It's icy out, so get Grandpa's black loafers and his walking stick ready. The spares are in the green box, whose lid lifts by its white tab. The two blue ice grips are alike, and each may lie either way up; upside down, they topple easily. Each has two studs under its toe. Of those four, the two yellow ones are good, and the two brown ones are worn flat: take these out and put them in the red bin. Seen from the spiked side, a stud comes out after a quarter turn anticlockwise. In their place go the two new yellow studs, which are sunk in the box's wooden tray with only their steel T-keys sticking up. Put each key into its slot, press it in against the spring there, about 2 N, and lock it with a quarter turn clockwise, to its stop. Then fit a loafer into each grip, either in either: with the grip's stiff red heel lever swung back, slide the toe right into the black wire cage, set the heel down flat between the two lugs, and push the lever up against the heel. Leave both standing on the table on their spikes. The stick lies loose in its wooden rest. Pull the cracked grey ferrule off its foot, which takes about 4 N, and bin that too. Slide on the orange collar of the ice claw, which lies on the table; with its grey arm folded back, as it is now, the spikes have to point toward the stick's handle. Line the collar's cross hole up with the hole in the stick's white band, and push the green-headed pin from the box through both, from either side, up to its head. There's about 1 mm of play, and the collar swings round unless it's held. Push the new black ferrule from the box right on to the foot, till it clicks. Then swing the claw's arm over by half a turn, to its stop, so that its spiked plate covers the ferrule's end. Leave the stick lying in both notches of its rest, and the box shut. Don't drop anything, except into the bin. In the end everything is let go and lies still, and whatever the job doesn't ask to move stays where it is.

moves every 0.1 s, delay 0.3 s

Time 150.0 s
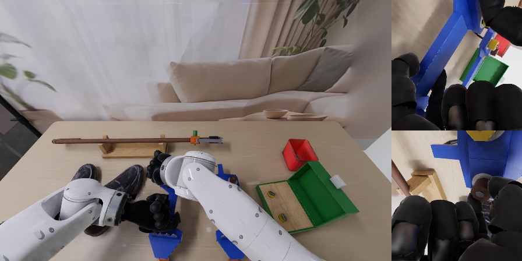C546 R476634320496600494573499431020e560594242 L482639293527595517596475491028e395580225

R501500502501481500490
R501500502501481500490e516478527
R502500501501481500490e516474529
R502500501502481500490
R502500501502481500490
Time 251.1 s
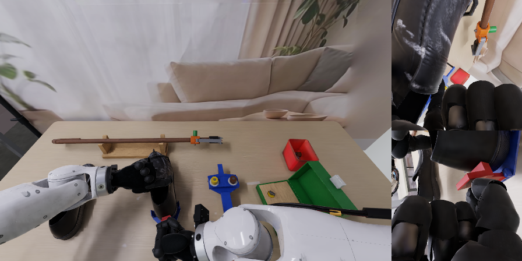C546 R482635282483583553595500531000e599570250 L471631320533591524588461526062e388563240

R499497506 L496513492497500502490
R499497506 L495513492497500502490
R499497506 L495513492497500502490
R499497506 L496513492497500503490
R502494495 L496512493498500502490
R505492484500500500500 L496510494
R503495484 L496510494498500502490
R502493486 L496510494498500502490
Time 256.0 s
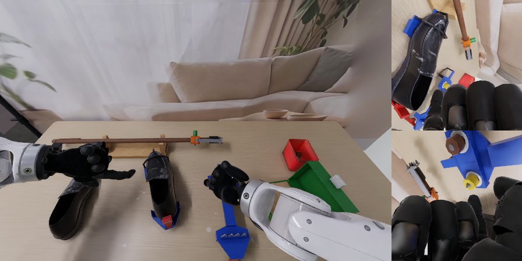C546 R524625308492599509551512415029e614565232 L441606317513594532596481519085e375542226

R510500511496511503500 L487493501501500504500
R509499510497509502500 L488493501501500503500
R509500508496511502500 L488494500501501503500
R511499510496511502500 L487493501502501503500
R506500506498506502500 L491496501
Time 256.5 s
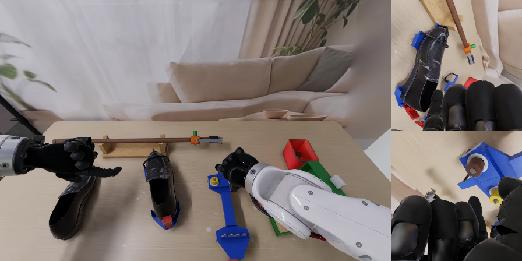C546 R531625315486599499525503403032e612568233 L432602318505594535598488516085e374538224

R506500507499506501500 L493497501
R505500505498506501500 L493497501501500502500
R505500506497506502500 L491496501
R506499506498507502500 L492495500501500502500
R507500507498507501500 L492496500
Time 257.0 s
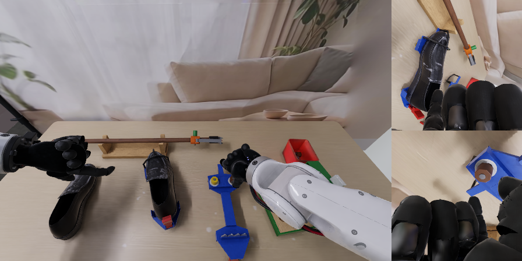C546 R535625318483598496512498401032e610569234 L428600318503593536599491515085e374537223

R505500505498506501500 L493497500501500502500
R504500504499503501500 L495498500
R502500502 L497499500
R502500502
R502500501
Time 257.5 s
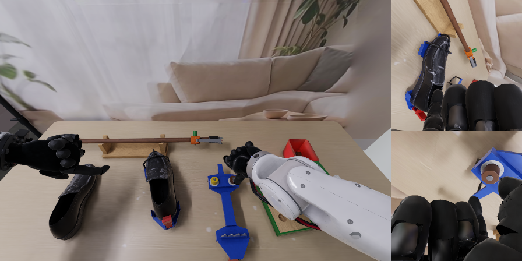C546 R537625320480598494503495400032e609570235 L425598318500593538599494515085e373536222

R502500501
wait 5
L499500489496502500500
L497500478491504501500
L512499482493503501490
L529498490497501500490
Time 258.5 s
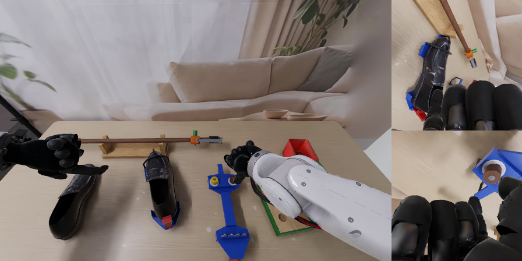C546 R537625320480598494503495400032e609570235 L425598317500593536599494514085e373535221

L539499491498501499500
L527500494
L526500493498502500494
L531501492497501500493
L540499491498502499500
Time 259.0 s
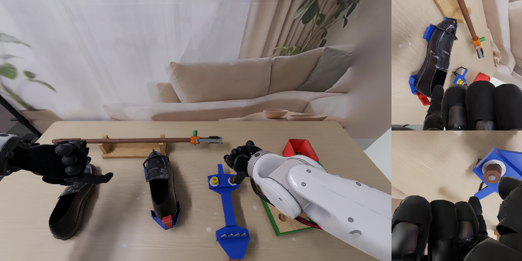C546 R537625320480598494503495400032e609570235 L433598311500596529599496512077e373535221

L526499494
L526500493498502500494
L531500493497501501494
L541499491498502500500
L526499494
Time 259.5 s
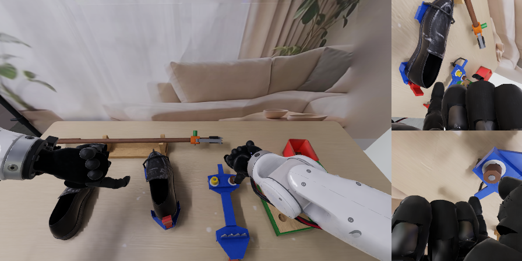C546 R537624320480598494503495400033e609570235 L447598307500597525599497511068e374537224

L526499493499502499493
L531500492498501500493
L540499489497502499500
L526499493
L525500494499502500493
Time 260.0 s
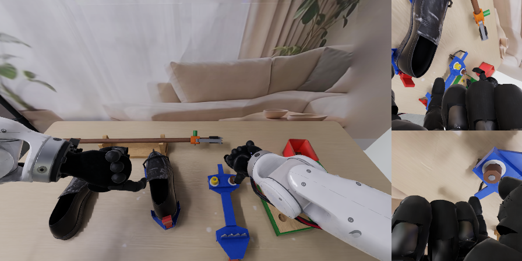C546 R537624320480598494503495400033e609570235 L463599303500598522600498509057e376542230

L531502494498501501493
L540502490497502499500
L526502493
L524505493499502500494
L530509493498501501494
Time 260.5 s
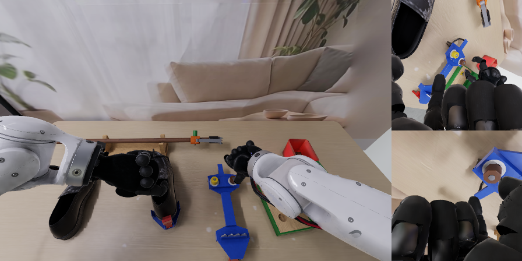C546 R537624320480598494503495400033e609570235 L478599300500598518600498508050e380548238

L538510490497502500500
L525507493
L523511494
L527516495498500500500
L534518492496501500500
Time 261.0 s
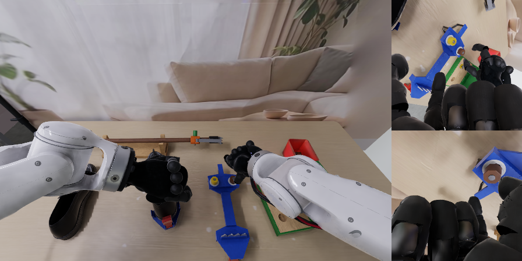C546 R537624320480598494503495400033e609570235 L491602297500599516600499506044e387555246

L522512495
L521514496
L525520497499501500500
L531524494
L520516496
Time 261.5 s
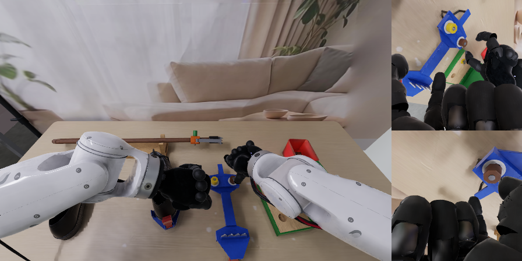C546 R537624320480598494503495400033e609570235 L503608296500599514600499506044e395562252

L519517496498501500500
L524521498498500500500
L528524495
L519517496
L515514497498501501500
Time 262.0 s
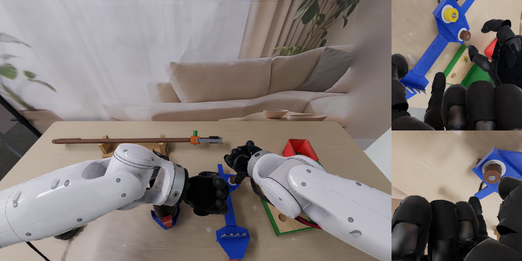C546 R537624320480598494503495400033e609570235 L515618294501599512600499504044e403568256

L515513498
L514513497
L511511497
L509509498
L508507498
